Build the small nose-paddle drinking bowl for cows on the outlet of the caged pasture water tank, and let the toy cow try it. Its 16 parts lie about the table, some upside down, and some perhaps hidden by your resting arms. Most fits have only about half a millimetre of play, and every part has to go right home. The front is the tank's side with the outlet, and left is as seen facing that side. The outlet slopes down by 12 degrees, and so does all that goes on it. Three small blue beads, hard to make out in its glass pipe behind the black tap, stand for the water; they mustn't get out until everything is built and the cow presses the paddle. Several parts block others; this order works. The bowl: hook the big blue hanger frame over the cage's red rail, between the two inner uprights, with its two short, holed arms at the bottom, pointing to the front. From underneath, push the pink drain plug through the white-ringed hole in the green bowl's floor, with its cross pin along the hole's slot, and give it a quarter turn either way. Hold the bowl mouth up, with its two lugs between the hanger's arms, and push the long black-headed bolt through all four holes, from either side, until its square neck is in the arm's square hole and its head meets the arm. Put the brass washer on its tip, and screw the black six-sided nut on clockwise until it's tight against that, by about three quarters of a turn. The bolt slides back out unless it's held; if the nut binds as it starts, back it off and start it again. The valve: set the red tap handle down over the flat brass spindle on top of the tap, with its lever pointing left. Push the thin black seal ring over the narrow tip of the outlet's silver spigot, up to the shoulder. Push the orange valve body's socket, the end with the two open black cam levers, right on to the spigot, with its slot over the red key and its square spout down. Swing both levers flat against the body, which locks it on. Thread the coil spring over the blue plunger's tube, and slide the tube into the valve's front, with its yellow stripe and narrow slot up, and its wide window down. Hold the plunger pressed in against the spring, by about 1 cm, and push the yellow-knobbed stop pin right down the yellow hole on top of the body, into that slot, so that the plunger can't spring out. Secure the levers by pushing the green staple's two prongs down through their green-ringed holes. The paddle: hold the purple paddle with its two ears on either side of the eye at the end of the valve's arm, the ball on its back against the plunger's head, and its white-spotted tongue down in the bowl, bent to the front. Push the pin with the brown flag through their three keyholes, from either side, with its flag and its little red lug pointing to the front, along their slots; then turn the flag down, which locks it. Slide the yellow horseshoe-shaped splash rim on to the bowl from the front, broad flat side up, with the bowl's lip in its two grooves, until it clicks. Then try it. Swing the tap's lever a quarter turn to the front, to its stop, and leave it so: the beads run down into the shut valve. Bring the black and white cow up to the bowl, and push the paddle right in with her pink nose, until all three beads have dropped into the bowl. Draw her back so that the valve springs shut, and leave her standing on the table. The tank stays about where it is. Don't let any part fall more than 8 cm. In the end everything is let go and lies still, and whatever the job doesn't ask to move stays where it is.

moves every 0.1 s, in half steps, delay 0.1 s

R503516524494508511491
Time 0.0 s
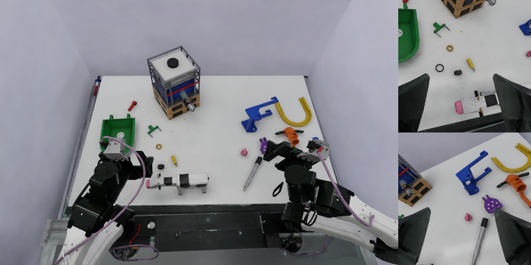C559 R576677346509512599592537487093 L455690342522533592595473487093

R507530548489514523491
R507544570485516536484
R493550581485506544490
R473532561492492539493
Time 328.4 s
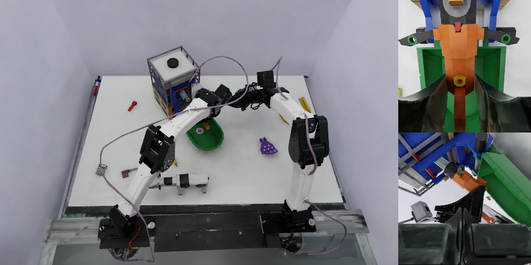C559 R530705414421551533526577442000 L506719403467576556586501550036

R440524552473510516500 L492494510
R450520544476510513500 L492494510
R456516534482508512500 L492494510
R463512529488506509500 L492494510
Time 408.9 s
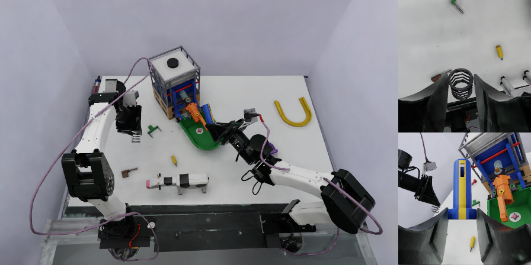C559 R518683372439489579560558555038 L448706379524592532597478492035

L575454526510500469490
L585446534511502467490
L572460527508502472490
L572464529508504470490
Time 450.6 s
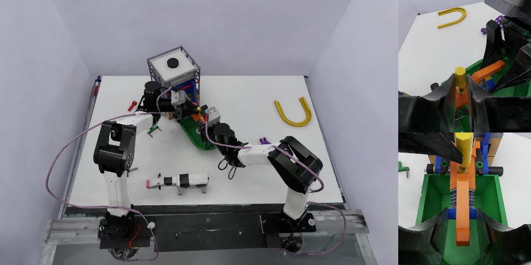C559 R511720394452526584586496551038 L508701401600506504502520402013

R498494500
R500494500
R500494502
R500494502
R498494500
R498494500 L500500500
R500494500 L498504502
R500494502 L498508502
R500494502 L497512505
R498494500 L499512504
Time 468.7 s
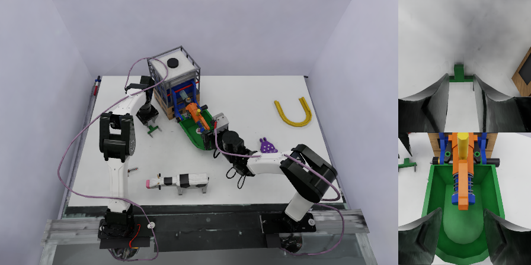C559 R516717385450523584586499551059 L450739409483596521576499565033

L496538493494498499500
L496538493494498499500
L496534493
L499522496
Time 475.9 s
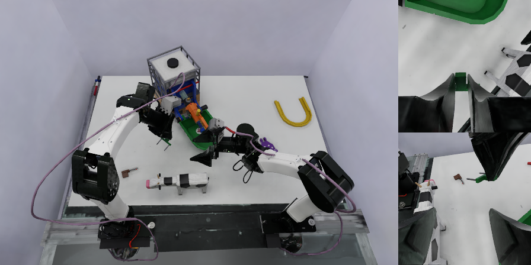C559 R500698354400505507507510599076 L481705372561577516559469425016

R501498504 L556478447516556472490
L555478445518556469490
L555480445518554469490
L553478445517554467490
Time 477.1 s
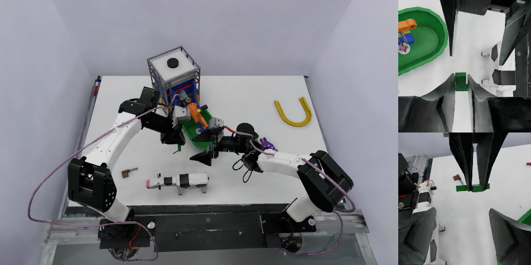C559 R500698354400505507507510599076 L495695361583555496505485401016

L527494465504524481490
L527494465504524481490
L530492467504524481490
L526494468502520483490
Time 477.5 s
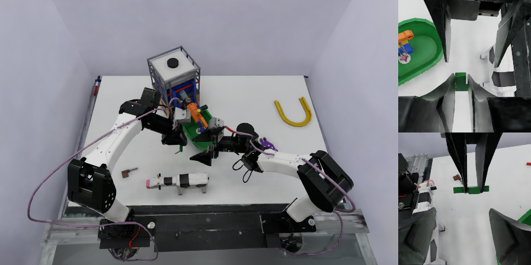C559 R500698354400505507507510599076 L497694359585551492498489401016

L520498471499516486490
L517500474497512488490
L514502479495510489490
L514504479494510491490
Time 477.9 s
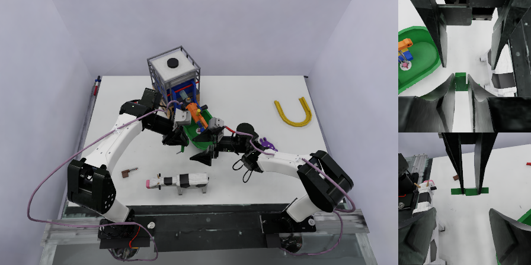C559 R500698354400505507507510599076 L498693358586550491495491401016

L514504480494510491490
L513504483494508493490
L508504488495506495490
L505504495
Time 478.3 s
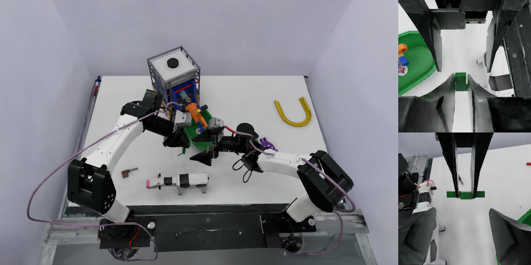C559 R500698354400505507507510599076 L499693355588546487490490401016

hold
L500504500
L498506500
L498506502
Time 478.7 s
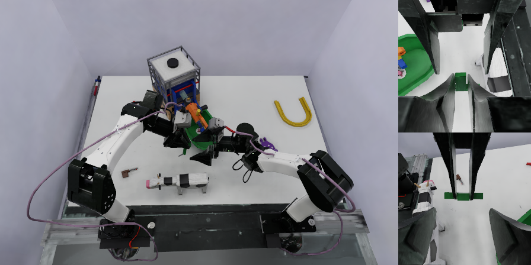C559 R500698354400505507507510599076 L500693355588545486489490401016

L498506502
L498506502
hold
hold
hold
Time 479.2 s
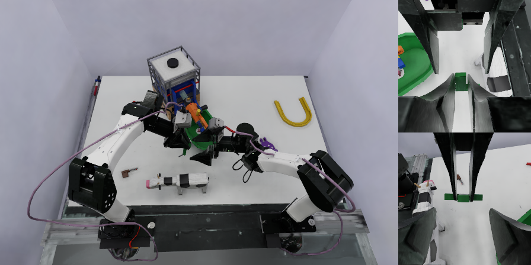C559 R500698354400505507507510599076 L500694355588546485489489401016

hold
R488498503501502504500
R478498503501504506500
R472498504501504506500
R470500503
R469498499
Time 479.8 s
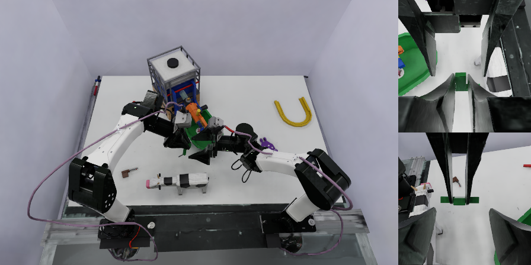C559 R498698356400503509509509599076 L500694355588546485489489401016

R473496498
R473500498
R475504497
R474506495
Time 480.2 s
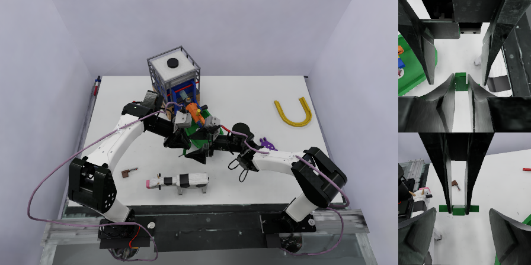C559 R495697356400502509510508599076 L500694355588546485489489401016

R480506494
R485504495
R489504494
R490504494
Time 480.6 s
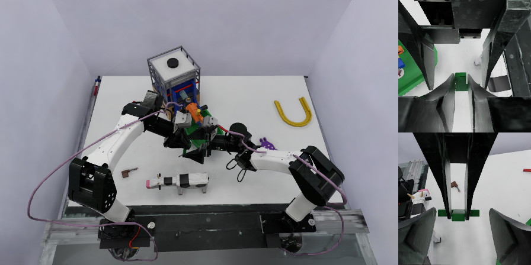C559 R493697357400502510510508599076 L500694355588546485489489401016

R490506494
R492506493
R492506493
R495502497
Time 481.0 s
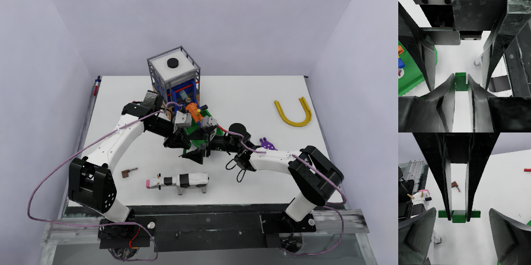C559 R493698356400502509509509599076 L500694355588546485489489401016

hold
hold
hold
R500500500500500500460
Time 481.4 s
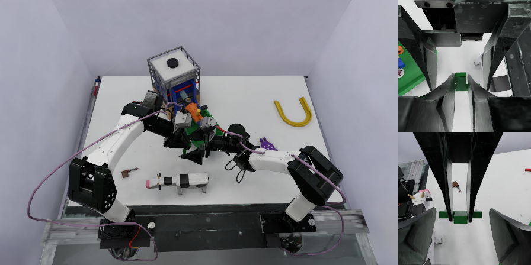C559 R492698356400502509510509599076 L499694355588546485489489401016

R500500500500500500460
R500500500500500500460
R500500502502500500460
R500500502502500500460
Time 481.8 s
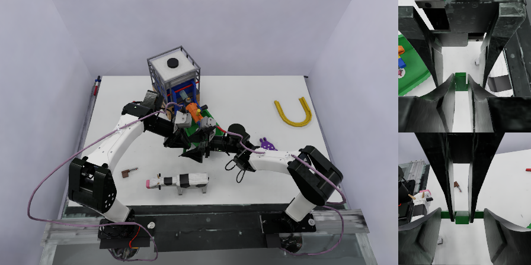C559 R492698356400502509509509599059 L499694355588546486489490401015

R500500502502500500460
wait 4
L500498498500500500514
L500498498500500500514
L502498498500500500513
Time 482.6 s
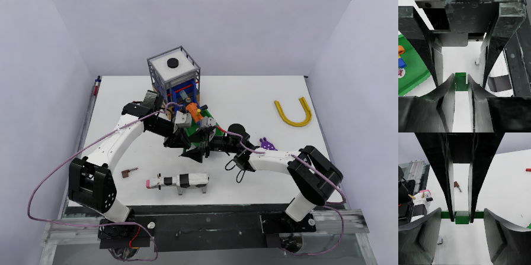C559 R492698356400502509509509599059 L499694355588546486489490401027

hold
hold
R502504498
R502502498
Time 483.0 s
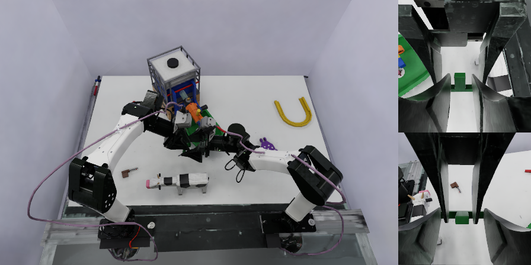C559 R492697356400502509509508599059 L499694355588546486490489401028

R502504498 L490494502
R502504498 L479488505
L467482507
R502502498 L461482507
R502504498 L464490504
R502504498 L471498498494502499500
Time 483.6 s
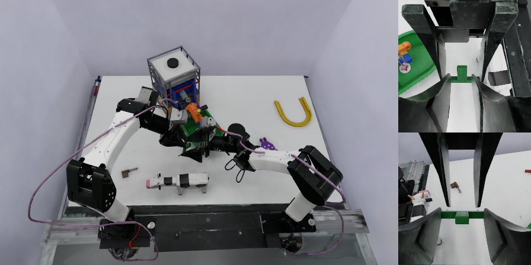C559 R492697356400502509509508599059 L495689357587547488491492401028

L477500497494504499500
L481498498493504497500
L482494500495504497500
L483496498495504497500
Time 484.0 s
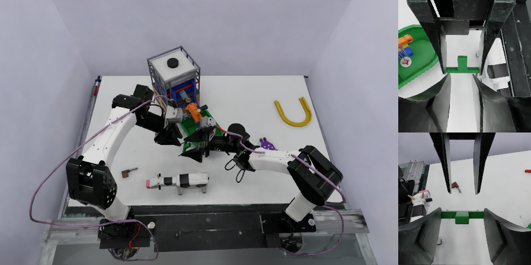C559 R492697356400502509509508599059 L491689358587548487491491401028

L483496498495504495500
L487496497495502495500
L493498497495502495500
L499500496497502495500
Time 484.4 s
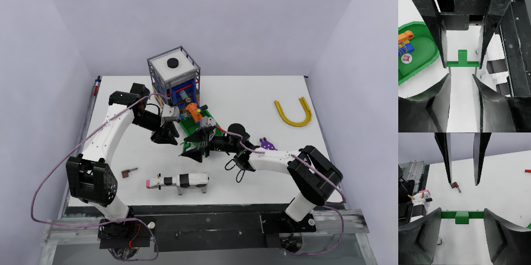C559 R492698356400502509509509599059 L489688358586549487491490401028

L502500498497502495500
L502500500497502495500
L502500500497502495500
L502500500497502495500
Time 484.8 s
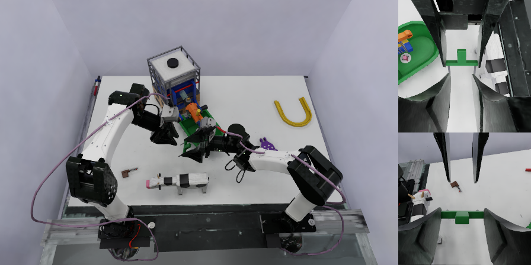C559 R492698356400502509509509599059 L489688357586548486490490401028

hold
hold
hold
hold
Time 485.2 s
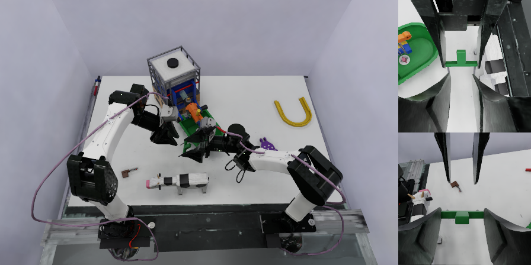C559 R492698356400502509509509599059 L489688357587546485489489401028

hold
hold
hold
R507496523513506495490
R513494548526512490490
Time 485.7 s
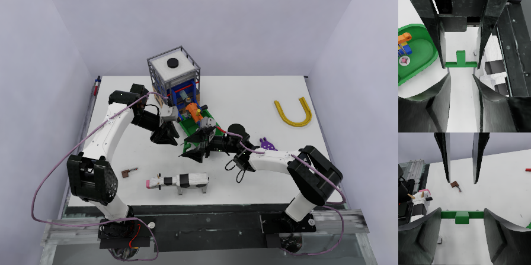C559 R492698356400502509509508599059 L489688357588546485489489401028

R515492568537518484490
R517482586543522480490
R515466603542528478490
R514462608536532476490
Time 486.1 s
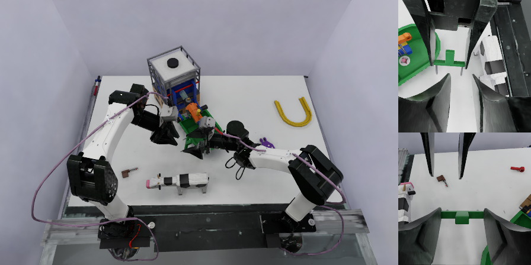C559 R494699364402509518517492598059 L489688357588546485489489401028

R511470588526528480490
R514476589521530477490
R515484595517532474490
R512486583514528479490
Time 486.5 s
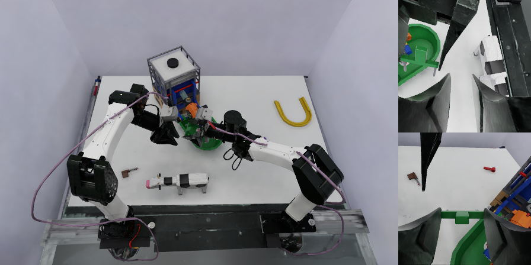C559 R494694376406515531528478593059 L489688357588546485489489401028

R513490587513532475490
R515502587512534469490
R519504594507540466490
R523504593503542467490
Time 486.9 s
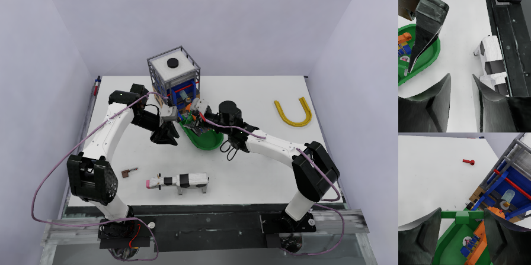C559 R495691388414522546539468587059 L489688357588546485489489401028

R527516576492544471490
R528524563483546477490
R528528551476546485490
R529526547470548494490
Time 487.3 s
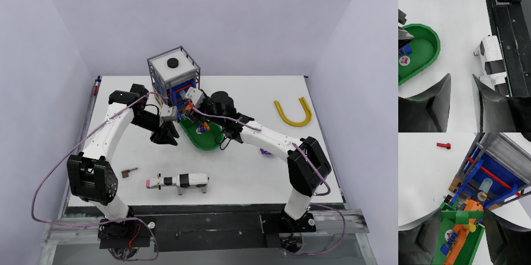C559 R499693398429534562552466578059 L489688357588546485489489401028

R522524536468546503490
R519520529466544512490
R517520523467544518490
R517518523466544520490
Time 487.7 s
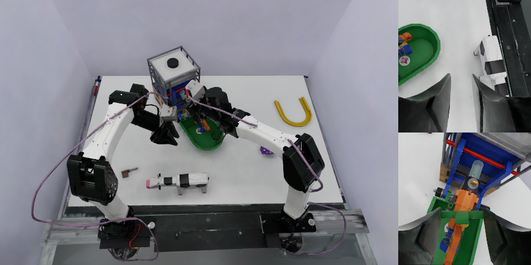C559 R502697403442542570568477570059 L489688357588546485489489401028

R513518522466544522490
R509518523466544524490
R506520519475534518490
R503520516484524512490
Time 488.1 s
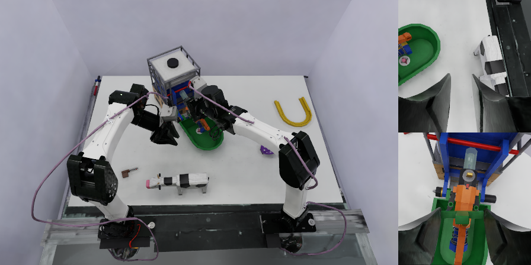C559 R503701404451548573581493559059 L489688357588546485489489401028

R503516516492516508490
R500512516495510507490
R500514516497508505490
R500516516497508505490
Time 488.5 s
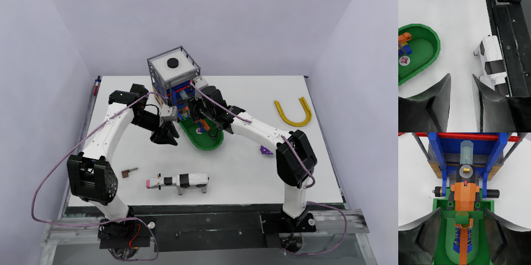C559 R503703405454550573584497555059 L489688357588546485489489401028

R500514516497506505490
R501510514498506502490
R501506514
R503504514
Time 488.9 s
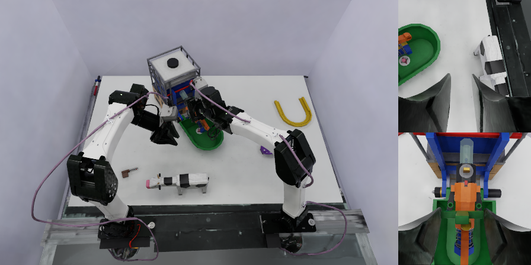C559 R503704405454550573584498554059 L489688357588546485489489401028

R503504514
R503504514
R503502512
R502496510
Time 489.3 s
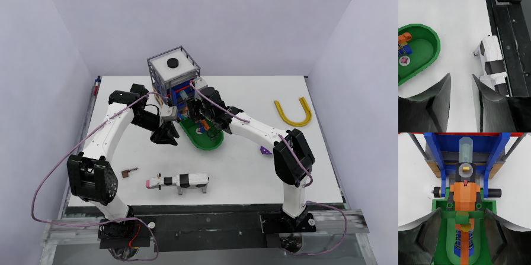C559 R503706406455551573585498553059 L489688357588546485489489401028

R502490508
R499488506
R498488502
R498494500
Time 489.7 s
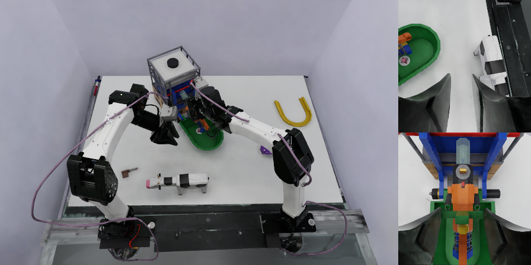C559 R503705407455550574585499552059 L489688357588546485489489401028

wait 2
R500504500
R499508504
R499512506
R497516507
R497512507
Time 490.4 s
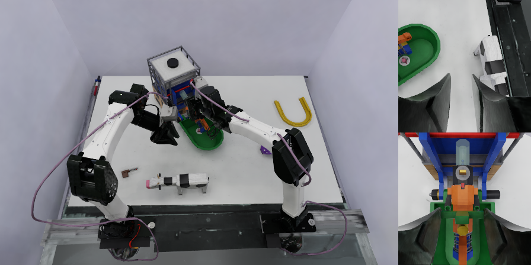C559 R503707407456551574585499552059 L489688357587546485489489401028

R497508507
R497504505
R495504505
R495502505
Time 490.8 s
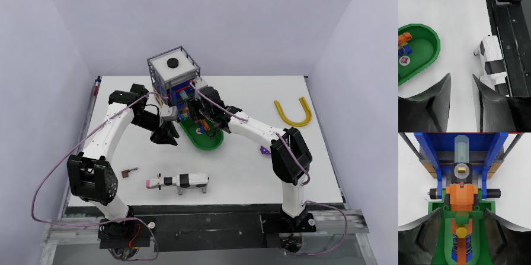C559 R503708408456551574585499552059 L489688357587546485489489401028

R497504505
R497504503
R497504503
R497504503
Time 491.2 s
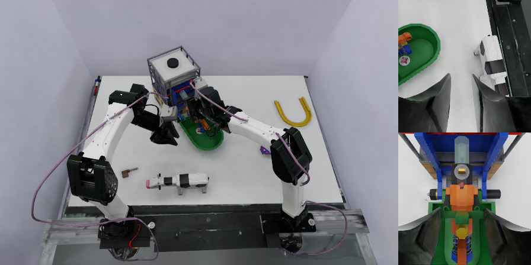C559 R503707408456551574585499552059 L489688357587546485489489401028

R498504502
R498506500
R500506500
R502508498
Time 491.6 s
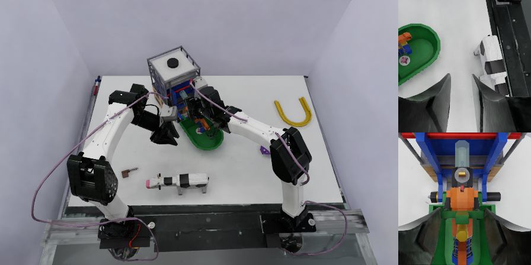C559 R503707409455549575586499552059 L489688357587546485489489401028

R502508498
R503508495
R501508496
R501506496
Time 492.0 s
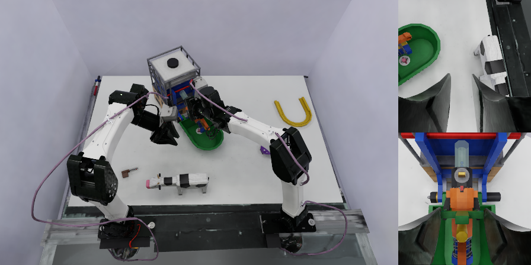C559 R503707409455549575586499552059 L489688357587546485489489401028

R501506496
R501506496
R503508495
R503508495
R503510493
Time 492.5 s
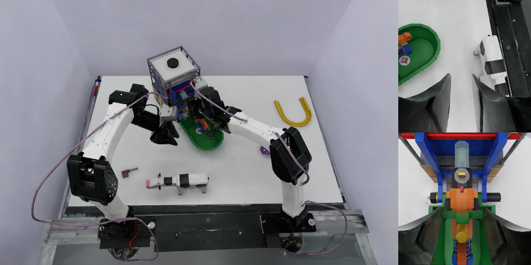C559 R503707409455548575586499552059 L489688357587546485489489401028

R505512493497500497490
R505512493497500495490
R505512493495500495490
R505514493495500495490
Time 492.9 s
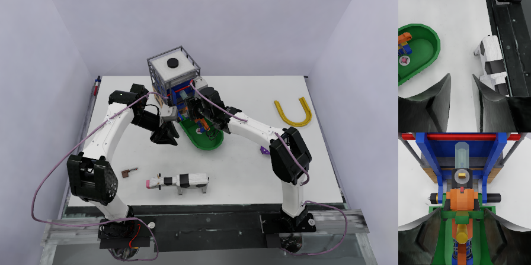C559 R503707409455548575586499552059 L489688357587546485489489401028

R504514491495498495490
R505512493495498495490
R505512493495500495490
R505512493495500495490
R505512493495500495490
R505512493495500495490
R505512493495500495490
R505512493495500495490
R505510493
R503510495
R503510495
R501508496
R501508496
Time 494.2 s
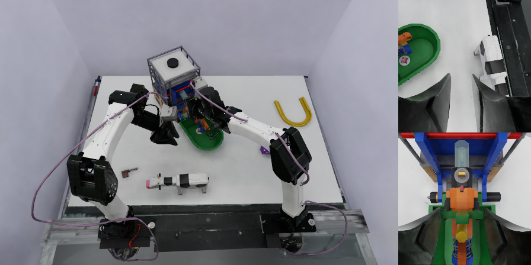C559 R503707409455549575586499552059 L489688357587546485489489401028

R501508496
R501508496
R502508498
R502508498
R502508498
R502508498
R502508498
R502506498
R502506498
R501502494
R502498489497498497490
R502500489
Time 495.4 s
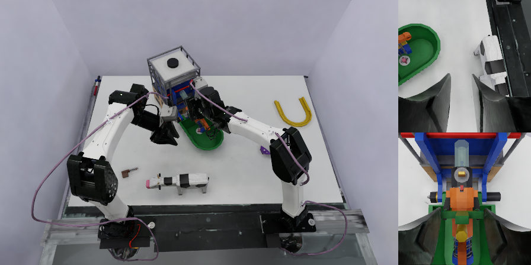C559 R503707408455550575586499552059 L489688357587546485489489401028

R501502494
R500498498
R500500500
R498504500
R498506500
R498504500
R498504500
R498506502
R498504500
R498504500
R498504500
R500504502
R500504502
R500504502
R498504500
R500504502
hold
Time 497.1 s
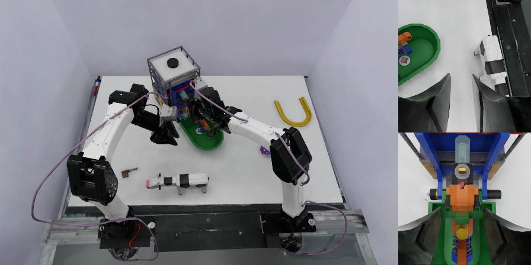C559 R503708408455551574585498553059 L489688357587546485489489401028

hold
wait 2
R500504502
R501508504
R501510504
